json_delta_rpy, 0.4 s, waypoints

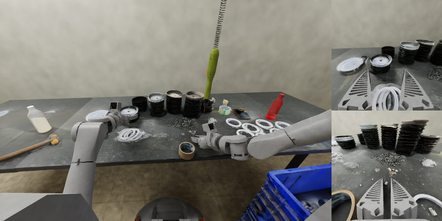R 366 -161 17, 77 29 -57, 35 -94 0, 25. L 436 278 144, 91 0 -42, 0 -100 -1, 118. Base. Camera -232 24 567, 87 0 -50, 0 -100 -1

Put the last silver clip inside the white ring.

{"right": {"position": {"x": 0.4, "y": 0.2, "z": -0.2}, "rotation": {"roll": -0.1, "pitch": -0.1, "yaw": -0.1}, "grip": 0.11}, "left": {"position": {"x": 0.2, "y": 0.2, "z": 0.0}}, "base": {"forward": -0.1, "left": 0.0, "turn_left": 0.0}}
